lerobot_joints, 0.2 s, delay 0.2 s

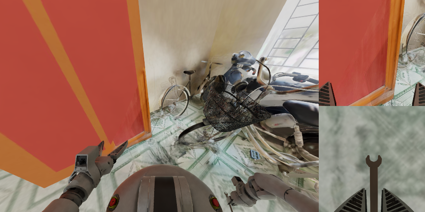R joints -59 -51 -20 -65 59 -51 3, 204 -488 43, 0 4 -100, -16 -99 -4, 22. L joints 127 -4 -9 -164 -6 17 -5, 339 266 546, 94 2 -35, 2 -100 0, 119. Base. Camera 39 23 978, 84 0 -54, 0 -100 0
{"right_j1.pos": -58.7, "right_j2.pos": -51.3, "right_j3.pos": -20.4, "right_j4.pos": -64.8, "right_j5.pos": 59.1, "right_j6.pos": -51.0, "right_j7.pos": 3.3, "right_grip.pos": 18, "left_j1.pos": 127.4, "left_j2.pos": -3.7, "left_j3.pos": -8.9, "left_j4.pos": -164.3, "left_j5.pos": -6.2, "left_j6.pos": 17.2, "left_j7.pos": -5.2, "left_grip.pos": 99, "forward.pos": 0.0, "left.pos": 0.0, "turn_left.pos": 0.0}

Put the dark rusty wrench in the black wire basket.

{"right_j1.pos": -64.1, "right_j2.pos": -65.0, "right_j3.pos": -18.9, "right_j4.pos": -88.9, "right_j5.pos": 60.6, "right_j6.pos": -57.9, "right_j7.pos": 9.2, "right_grip.pos": 15, "left_j1.pos": 127.4, "left_j2.pos": -3.7, "left_j3.pos": -8.9, "left_j4.pos": -164.3, "left_j5.pos": -6.2, "left_j6.pos": 17.2, "left_j7.pos": -5.2, "left_grip.pos": 99, "forward.pos": 0.0, "left.pos": 0.0, "turn_left.pos": 0.0}
